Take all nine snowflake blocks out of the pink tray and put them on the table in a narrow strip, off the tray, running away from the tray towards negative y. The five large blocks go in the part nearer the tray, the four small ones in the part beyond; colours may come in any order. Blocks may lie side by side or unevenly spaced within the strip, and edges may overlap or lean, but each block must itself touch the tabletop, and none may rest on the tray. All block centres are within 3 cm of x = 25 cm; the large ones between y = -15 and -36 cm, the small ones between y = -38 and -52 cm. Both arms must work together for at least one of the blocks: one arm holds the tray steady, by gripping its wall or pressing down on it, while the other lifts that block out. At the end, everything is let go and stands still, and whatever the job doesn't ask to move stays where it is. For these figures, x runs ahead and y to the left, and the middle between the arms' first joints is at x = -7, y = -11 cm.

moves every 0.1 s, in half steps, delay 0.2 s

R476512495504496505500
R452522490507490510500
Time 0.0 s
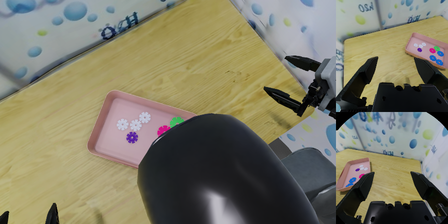C575 R555628306425530558562503578082e579630237 L434632238488556582599499516082e467631186

R408540484507478506461
R377552478504470500461
R356560471500460489475
R348564468496454482494
R346566467494450472500
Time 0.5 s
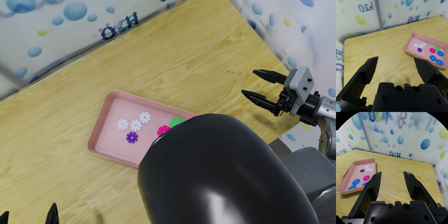C575 R536638303416526547550505586044e573635238 L434632238488556582599499516082e467631186

R347568465491450469500
R350570461492450466500
R352574460493450464500
R355580459493452459500
R357582458496454456500
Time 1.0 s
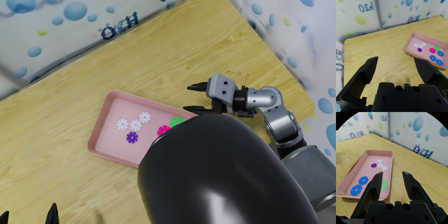C575 R502651298412546513515501599043e565639255 L434632238488556582599499516082e467631186

R366582458500462450500
R373580460502466445500
R406566471504478455500
R437554480504488465500
R472530491505496481500
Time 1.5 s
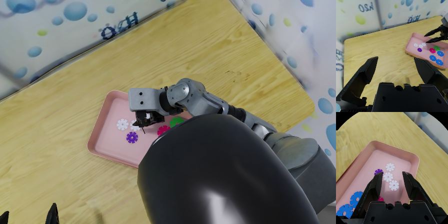C575 R471666290432572489486502599043e544638275 L434632238488556582599499516082e467631186

R486508498505498491500
R493494503
R492490506505498502500
R491488504506496504500
R489486505506496504500
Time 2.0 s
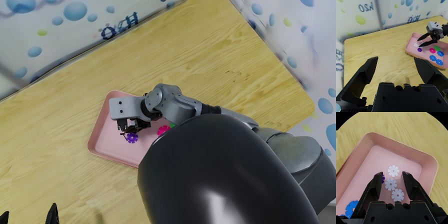C575 R469671289439579488486504599043e536636276 L434632238488556582599499516082e467631186

R490488502505498502500
R495492502
hold
R497498499
hold
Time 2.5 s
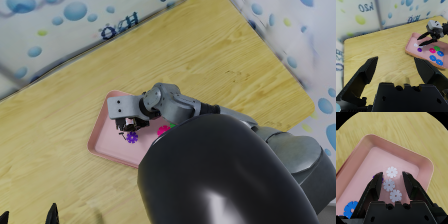C575 R468670290439578490485501599043e535635277 L434632238488556582599499516082e467631186

hold
R497518499
R495540498
R499546498
R502540499
R502522499
R503512497
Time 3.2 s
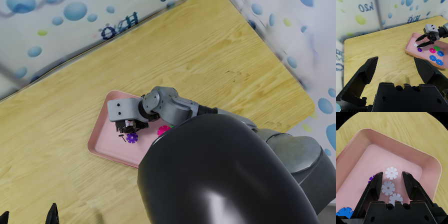C575 R467676290439578491485499599043e535636276 L434632238488556582599499516082e467631186

R505508496
R505508496
R505508496
R505508498
R505508498
R505508498
R505506498
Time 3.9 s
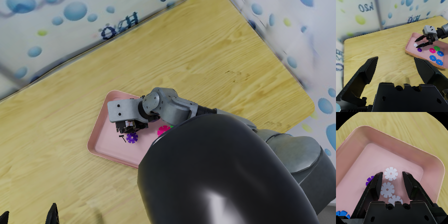C575 R467676290438578491484499599043e535636275 L434632238488556582599499516082e467631186

R505506498
R505506496497500499481
R505508496497500499481
R501508502499500498489
R495508504499502498495
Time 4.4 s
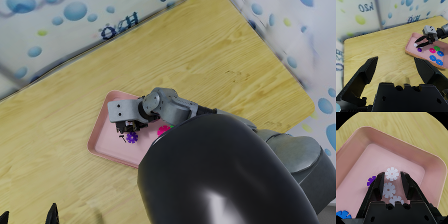C575 R467676290437577489484500599030e535636275 L434632238488556582599499516082e467631186

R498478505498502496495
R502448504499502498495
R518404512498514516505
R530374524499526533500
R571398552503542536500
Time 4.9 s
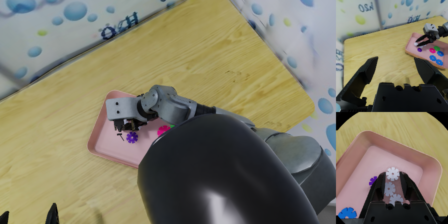C575 R467670290437577490487503599030e537636275 L434632238488556582599499516082e467631186

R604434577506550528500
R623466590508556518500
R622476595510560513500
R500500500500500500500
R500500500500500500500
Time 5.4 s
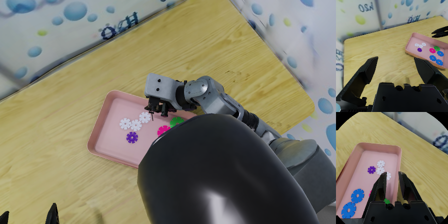C575 R490660303426566516525504597025e550640270 L434632238488556582599499516082e467631186

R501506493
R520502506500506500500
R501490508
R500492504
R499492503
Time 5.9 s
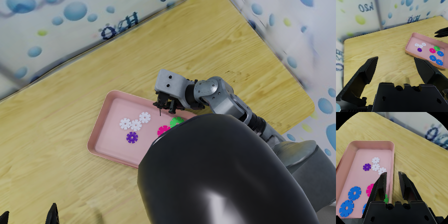C575 R490661303427567516525505597025e553641268 L434632238488556582599499516082e467631186

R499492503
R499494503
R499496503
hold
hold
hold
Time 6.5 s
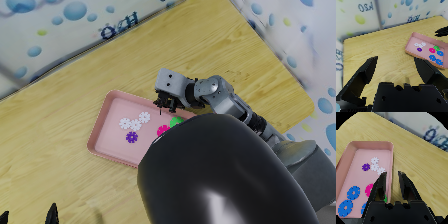C575 R490660303427566517525503597025e552641269 L434632238488556582599499516082e467631186

hold
R482500488499496498500
R464502479498492496500
R432508455498482486516
R410514439497474477516
R414540439497472473509
R430570446499474472500
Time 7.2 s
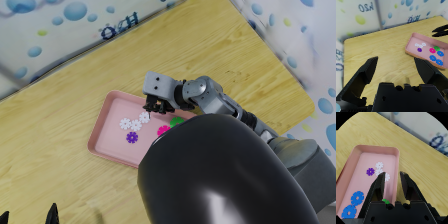C575 R478658298428569509514502599039e546639272 L434632238488556582599499516082e467631186

R464574468500482480500
R484560483500488489500
R495534493500494496500
R498518496
R498506495
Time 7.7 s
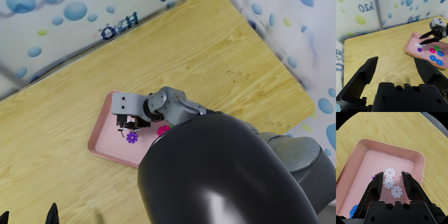C575 R470670292437578500503502600040e536637274 L434632238488556582599499516082e467631186

R498502495
R499502494
R499502494
R498502495
hold
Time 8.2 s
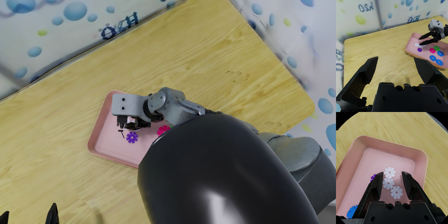C575 R470670292437578500502502600040e536638273 L434632238488556582599499516082e467631186

hold
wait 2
R499518494
R497536488
R496536491
R497526497
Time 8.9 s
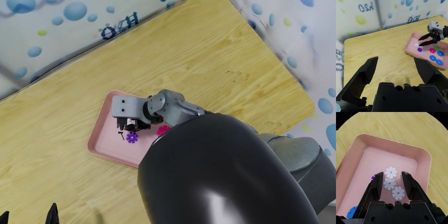C575 R470674290438578499502503600040e536638272 L434632238488556582599499516082e467631186

R498512501
R500506500
R502506499
R504506498
R504506498
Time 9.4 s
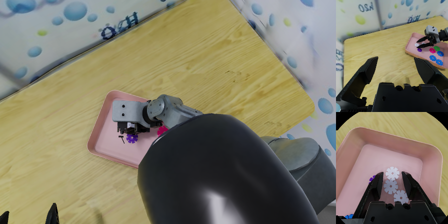C575 R469676290436577500501501600040e536639271 L434632238488556582599499516082e467631186

R504506500
R504506500
R504506498
R504506500499502498483
R504506500499502498483
R501506497497500497491
R495506498497500497495
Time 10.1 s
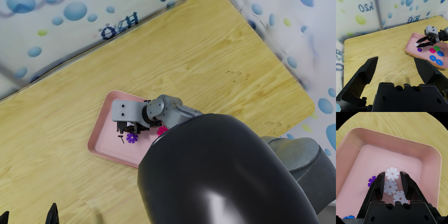C575 R469676290436577501502500600030e536639271 L434632238488556582599499516082e467631186

R497478497497500497495
R501450497497502499495
R517406510500514515505
R530376524506524533500
R572402556508538534500
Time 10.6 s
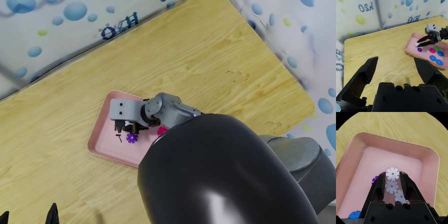C575 R469670289436577499504504600030e538639271 L434632238488556582599499516082e467631186

R605438580508546529500
R624470592509552520500
R623480597511554515500
R627486599510558509500
R629490600511560504500
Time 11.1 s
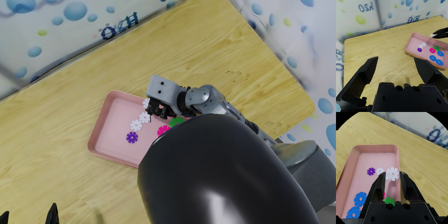C575 R491660303429566525537506593030e550642265 L434632238488556582599499516082e467631186

R633494599509562500500
R637498597506564499500
R638500595506564499500
R641506591504562498500
R642508590501560497500
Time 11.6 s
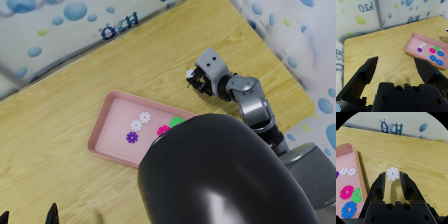C575 R520660323448564557575503566030e556642261 L434632238488556582599499516082e467631186

R641506591497558497500
R642512590490552493500
R643522586483550490500
R614550566474540492500
R581572545470532491500
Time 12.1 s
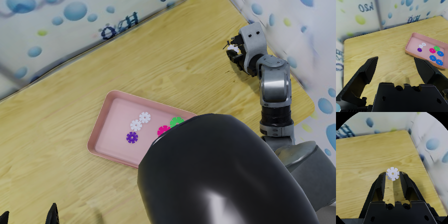C575 R549663343477569569596502530030e557640269 L434632238488556582599499516082e467631186

R546570521480518494500
R526554510493508494500
R515524509
R506504508
R506498504502500499514
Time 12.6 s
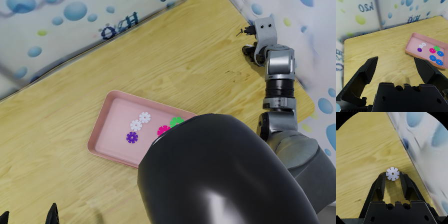C575 R559676348489578561599502516030e557636278 L434632238488556582599499516082e467631186

R505498502500500500514
R505498502500500500508
R507498501
R506498499
R506498499
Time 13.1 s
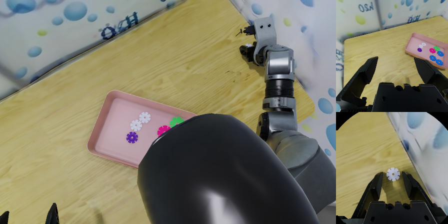C575 R558676348488578562599502516042e557636278 L434632238488556582599499516082e467631186

R507498501
R504498500
hold
hold
hold
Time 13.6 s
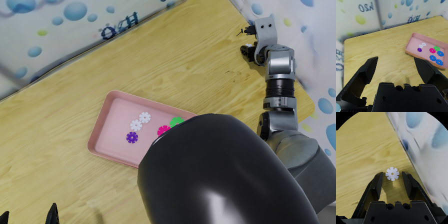C575 R559676348488578562599502516042e558635278 L434632238488556582599499516082e467631186

R501472502
R501446502
R467418480504478498500
R433406457504454498500
R397430430504432498500
R373458416503422501500
R355484404502410504500
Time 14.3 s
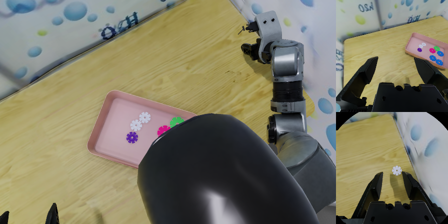C575 R553662341478578558594501535042e562635276 L434632238488556582599499516082e467631186

R358486405503404503500
R361490402503398503500
R363492401503396503500
R365494398502394504500
R367496397501394502500
